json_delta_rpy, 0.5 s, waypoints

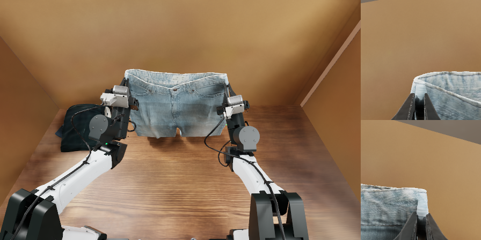R 423 -213 452, 80 18 58, 0 -95 30, 9. L 440 130 467, 87 -11 47, -2 -98 -18, 9. Camera -41 -67 838, 64 2 -77, 1 -100 -3

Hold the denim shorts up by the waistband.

{"right": {"position": {"x": -109.8, "y": 25.2, "z": -149.8}, "rotation": {"roll": 0.6, "pitch": 23.2, "yaw": -14.0}, "grip": 0.00}, "left": {"position": {"x": -23.7, "y": 8.9, "z": -157.2}, "rotation": {"roll": 0.1, "pitch": 23.3, "yaw": -14.5}, "grip": 0.00}}
